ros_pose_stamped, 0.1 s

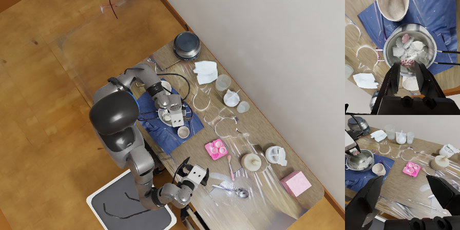R 163 -273 205, 75 32 -58, 37 -93 -3, 82. L 231 -21 109, -1 0 -100, -90 43 1, 26. Camera 81 -214 1182, 12 17 -98, 80 -60 0
right_pose: {position: {x: 0.1630, y: -0.2732, z: 0.2050}, orientation: {x: -0.874, y: -0.162, z: -0.447, w: 0.102}}
right_gripper: {position: 0.0818}
left_pose: {position: {x: 0.2312, y: -0.0210, z: 0.1092}, orientation: {x: 0.532, y: -0.847, z: -0.001, w: 0.006}}
left_gripper: {position: 0.0261}

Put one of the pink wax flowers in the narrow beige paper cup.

right_pose: {position: {x: 0.1630, y: -0.2733, z: 0.2051}, orientation: {x: -0.874, y: -0.163, z: -0.447, w: 0.101}}
left_pose: {position: {x: 0.2262, y: -0.0560, z: 0.1061}, orientation: {x: 0.478, y: -0.878, z: -0.003, w: 0.003}}
left_gripper: {position: 0.0137}
